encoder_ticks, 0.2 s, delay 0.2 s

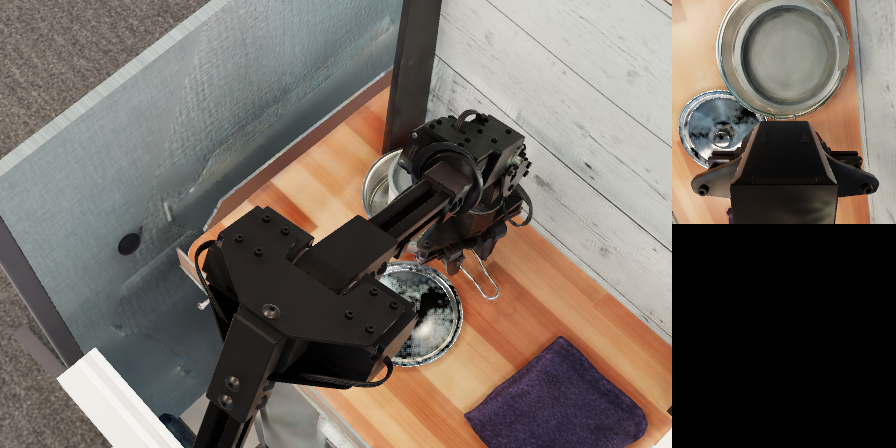R joints 13 29 6 0 56 -68, 353 86 38, -2 0 -100, 99 -17 -2, 20. Camera 17 -147 852, 30 35 -89, 76 -65 0
2201,2381,2119,2053,2690,1278,20

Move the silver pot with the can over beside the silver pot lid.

2199,2384,2122,2051,2676,1276,9
